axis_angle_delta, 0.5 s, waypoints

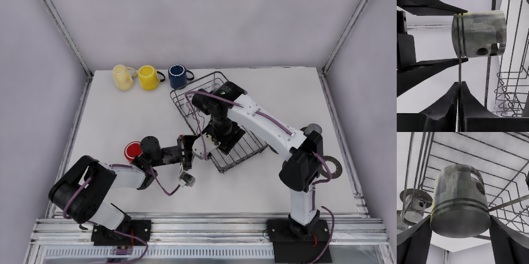R 275 -66 190, 0 -2 -100, 63 78 -1, 59. L 261 14 189, 18 -98 -1, 2 2 -100, 2. Camera -156 7 954, 51 3 -86, 0 -100 -3

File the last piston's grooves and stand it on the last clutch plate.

right position: -0.2 0.2 0.1; rotation: 0.44 -0.19 -0.88 1.2; gripper: 1.8
left position: -0.2 -0.1 0.3; rotation: 0.16 -0.98 -0.13 4.0; gripper: 0.0
